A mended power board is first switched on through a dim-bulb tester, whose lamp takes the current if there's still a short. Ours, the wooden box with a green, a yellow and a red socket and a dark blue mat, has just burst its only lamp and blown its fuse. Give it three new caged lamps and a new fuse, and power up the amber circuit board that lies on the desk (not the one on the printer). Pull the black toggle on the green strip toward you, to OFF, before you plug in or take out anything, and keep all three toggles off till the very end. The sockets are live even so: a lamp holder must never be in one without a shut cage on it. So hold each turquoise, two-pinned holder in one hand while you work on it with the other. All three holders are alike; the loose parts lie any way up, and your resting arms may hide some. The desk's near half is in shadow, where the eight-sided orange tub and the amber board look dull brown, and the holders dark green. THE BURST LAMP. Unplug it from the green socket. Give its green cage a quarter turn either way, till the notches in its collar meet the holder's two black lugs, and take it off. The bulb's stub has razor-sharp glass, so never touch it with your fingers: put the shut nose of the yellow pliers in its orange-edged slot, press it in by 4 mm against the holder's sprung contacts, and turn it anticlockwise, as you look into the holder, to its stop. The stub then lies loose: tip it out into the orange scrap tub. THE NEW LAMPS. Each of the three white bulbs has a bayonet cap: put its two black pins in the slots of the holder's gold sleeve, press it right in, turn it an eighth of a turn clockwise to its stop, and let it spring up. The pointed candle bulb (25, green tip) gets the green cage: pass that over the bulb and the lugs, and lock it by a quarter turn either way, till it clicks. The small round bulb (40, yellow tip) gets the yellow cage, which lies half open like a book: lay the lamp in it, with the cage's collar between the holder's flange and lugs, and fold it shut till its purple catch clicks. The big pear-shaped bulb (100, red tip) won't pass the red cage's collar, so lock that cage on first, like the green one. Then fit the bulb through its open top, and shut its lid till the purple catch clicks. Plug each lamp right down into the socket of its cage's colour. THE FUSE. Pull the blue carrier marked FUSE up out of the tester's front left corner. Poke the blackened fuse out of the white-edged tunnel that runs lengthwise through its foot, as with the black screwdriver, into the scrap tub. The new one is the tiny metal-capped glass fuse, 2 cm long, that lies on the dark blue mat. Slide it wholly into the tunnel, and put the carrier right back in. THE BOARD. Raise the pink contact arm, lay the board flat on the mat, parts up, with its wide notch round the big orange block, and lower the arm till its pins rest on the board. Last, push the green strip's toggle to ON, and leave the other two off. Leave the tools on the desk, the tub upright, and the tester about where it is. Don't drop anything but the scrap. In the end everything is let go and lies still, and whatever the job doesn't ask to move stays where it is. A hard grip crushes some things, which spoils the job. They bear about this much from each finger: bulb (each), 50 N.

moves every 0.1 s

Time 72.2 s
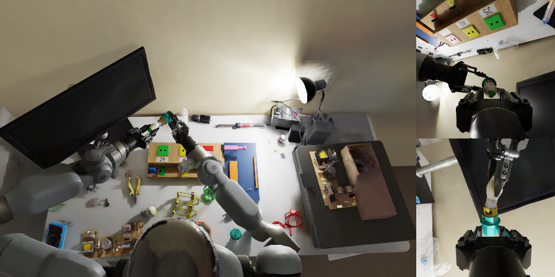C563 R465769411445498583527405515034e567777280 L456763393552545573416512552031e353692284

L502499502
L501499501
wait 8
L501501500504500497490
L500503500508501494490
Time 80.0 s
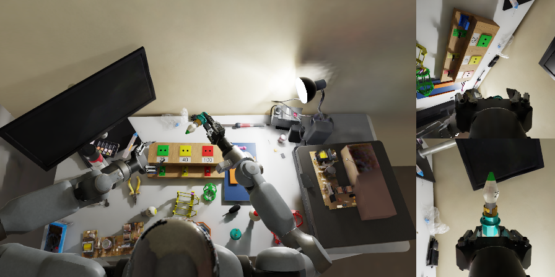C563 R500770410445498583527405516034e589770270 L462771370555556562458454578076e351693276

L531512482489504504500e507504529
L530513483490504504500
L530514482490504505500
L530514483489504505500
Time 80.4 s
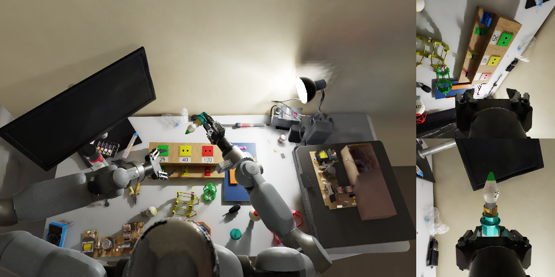C563 R500770410445498583527405516034e589770270 L474777362553569549465465587076e355694289

L529513484490504504500
L527514486490503504500
L527516485489503505500
L527514485490504505500
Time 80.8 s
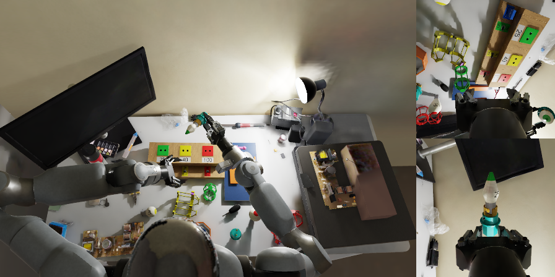C563 R500770410445498583527405516034e589770270 L485784355550579534472478593076e364693305

L527514487490503505500
L526515487490503505500
L525513488491503504500e533486535
L515509494494501502500e525480524
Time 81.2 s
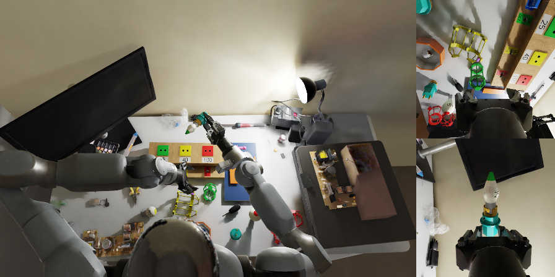C563 R500770410445498583527405516034e589770270 L496789348547586520477490597076e375691318

L510507497496501503500
L510509495496501503500
L512507494496502502500
L510506496496501502500e523480515
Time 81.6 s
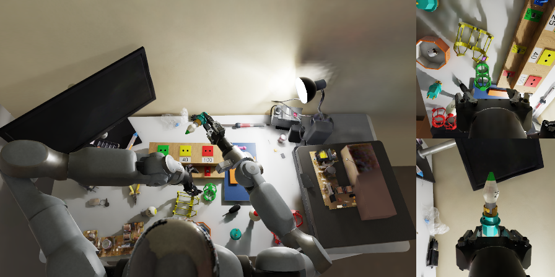C563 R500770410445498583527405516034e589770270 L500792345544589513479496598076e383687324

L508504497497501502500e524474514
L504503500499501502500
L503504499498500501500
L504503498e516484507
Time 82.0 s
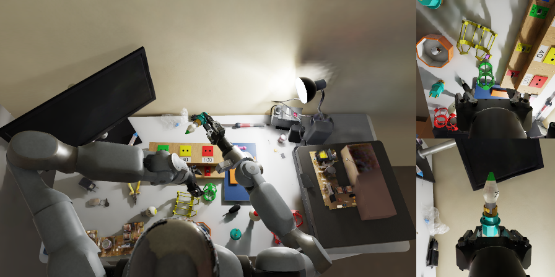C563 R500770410445498583527405516034e589770270 L503794344543590510480498598076e390681328

L504504498498500501500e519480507
L503503499499501502500
L503503500
hold
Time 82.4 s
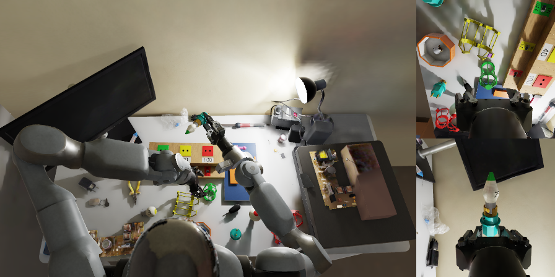C563 R500770410445498583527405516034e589770270 L504795343541591509481499598076e395677330

Le506492501
Le506491501
hold
hold
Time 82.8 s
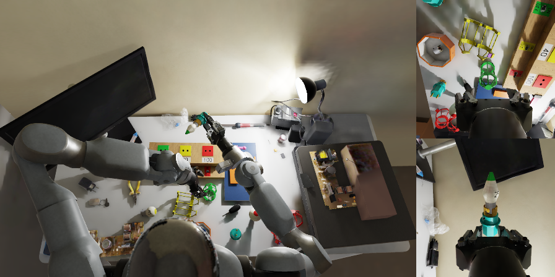C563 R500770410445498583527405516034e589770270 L504795343541591509481499598076e396676331

hold
L503512498499498500500
L506524497499497500500
L507528497
L507522500499498500500e517509510
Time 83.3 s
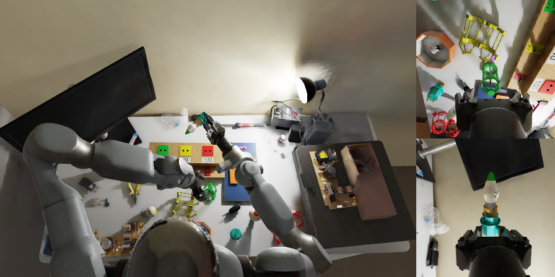C563 R500770410445498583527405516034e589770270 L506803342541591508478501598076e400680333

L504512502e513501506
L503511502
L504512502
L505512501
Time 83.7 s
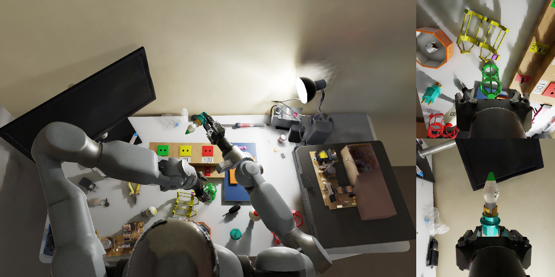C563 R500770410445498583527405516034e589770270 L508807343541591509477501597076e404682335

L502507502
L502505502
L502506502
L503507501
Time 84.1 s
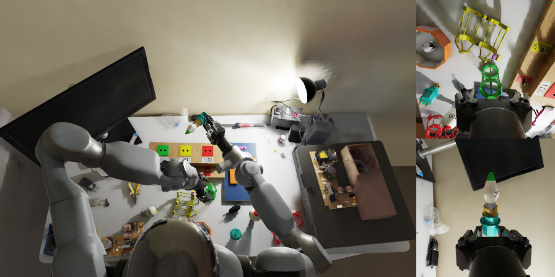C563 R500770410445498583527405516034e589770270 L509810343541591509477501597076e405684336

L503507501
L503506501
L502506501
L501504501500500501460
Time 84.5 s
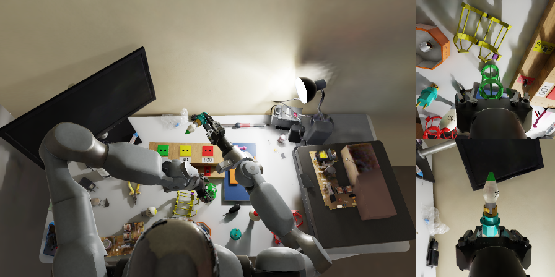C563 R500770410445498583527405516034e589770270 L510812343541591509477501597071e407686337

L500502501500500501460
L500500501500500500460
L500500501501500500460
L500500501501500500460
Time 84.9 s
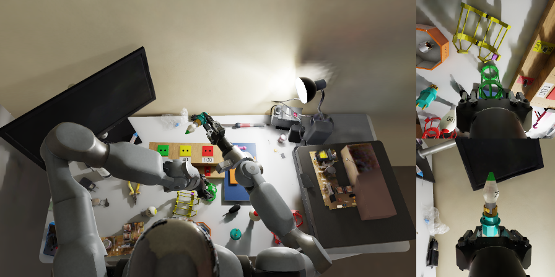C563 R500770410445498583527405516034e589770270 L510812344541591509477501597053e408686337

L500500500500500500460
hold
hold
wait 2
R494500507500498506490 L500485500
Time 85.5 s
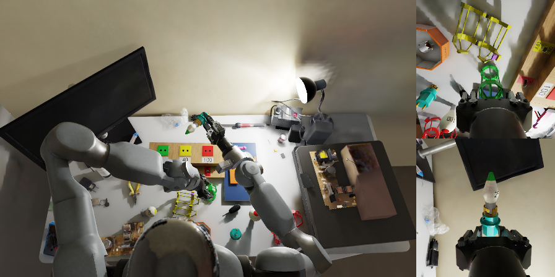C563 R500770410445498583527405516034e589770270 L510812344541591509477501597053e408686337

R488501515501496512490 L500471500
R488505520501496512490 L500461503502501498490
R490508520500497511490 L498461503504501498490
R493506514500498507490 L497472502503500499490
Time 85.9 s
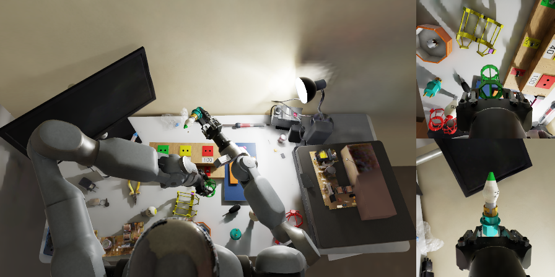C563 R495770417441485579543411516034e581773276 L509798344541590511478498597053e402677333

R497505507 L493475506508501497490
R499503502 L484474512514502496490
L486481507511501497490e481487486
L487482504511502497490
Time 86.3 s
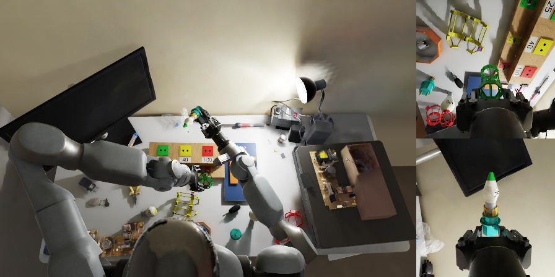C563 R495771418441485579544412516034e580773278 L505790349546585524479484596053e395672328

L483477510515503496490
L486483507510501497490
L487484505510501497490
L483476511515502495490
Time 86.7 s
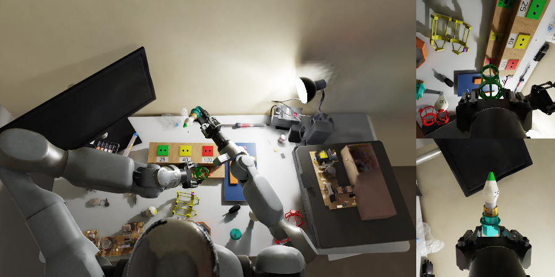C563 R495771418441485579544412516034e580773278 L499781353551577538481467592053e386669322

L485484507510501497490e476502482
L487484506510501497490
L485476511515502495490
L485485507510501497490
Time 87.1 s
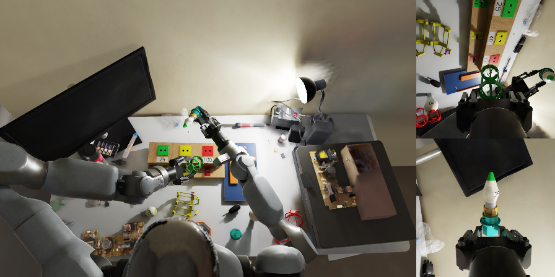C563 R495771418441485579544411516034e580773278 L493774357556566550481452586053e376670314

L486485506510501497490
L484475512515502495490
L485485509510500497490
L485485509510501497490
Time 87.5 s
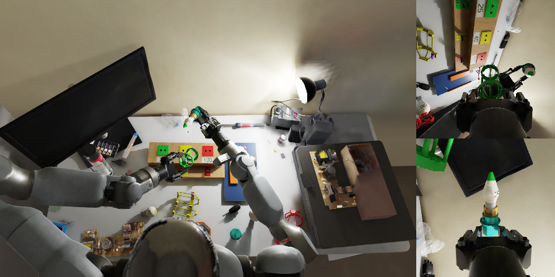C563 R495771418441485579544411516034e580773278 L488767361561554558480440577053e369671306

L483476512515502496490
L484485510510500497490
L486484509510501497490e483511478
L482475513516502496490e480513472
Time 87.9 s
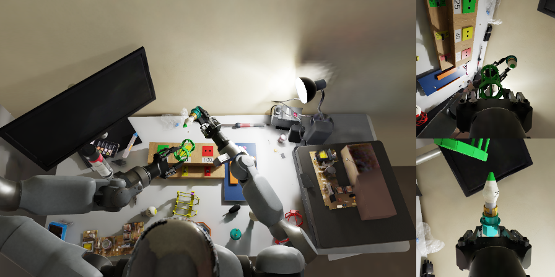C563 R495771418441485579544411516034e580773278 L483758365566539564479427566053e363673298

L483485512510499497490
L486488512509500497490
L488483514511501496490
L483487517511500497490
